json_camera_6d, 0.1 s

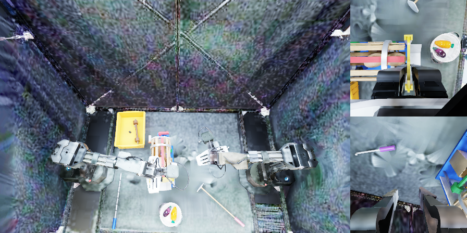R 161 197 1013, -10 12 99, -94 30 -13, 30. L -69 285 939, 27 43 86, 4 89 -45, 5. Camera 1236, -1 -45 -89
{"right": {"position": [0.161, 0.197, 1.013], "rotation": [0.316, 0.945, -0.085, -0.944, 0.304, -0.130], "gripper": 0.030}, "left": {"position": [-0.069, 0.285, 0.939], "rotation": [0.962, -0.160, -0.223, 0.043, 0.890, -0.454], "gripper": 0.005}}

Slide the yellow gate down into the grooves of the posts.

{"right": {"position": [0.161, 0.197, 1.013], "rotation": [0.315, 0.945, -0.086, -0.944, 0.303, -0.130], "gripper": 0.030}, "left": {"position": [-0.068, 0.289, 0.950], "rotation": [0.966, -0.154, -0.208, 0.045, 0.892, -0.449], "gripper": 0.000}}
